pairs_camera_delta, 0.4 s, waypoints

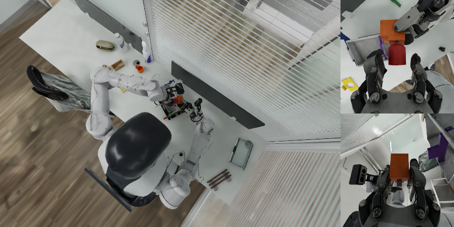R 71 -85 1093, -70 -71 7, -37 45 81, 39. L 17 -82 1060, 43 16 89, 31 90 -32, 57. Camera 1312, 1 -22 -98

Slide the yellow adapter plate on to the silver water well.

R: position x=+0 y=+0 z=+0 grip=-39 | L: position x=-27 y=-14 z=-13 rotation rx=-1.7 ry=+0.8 rz=-8.2 grip=-32
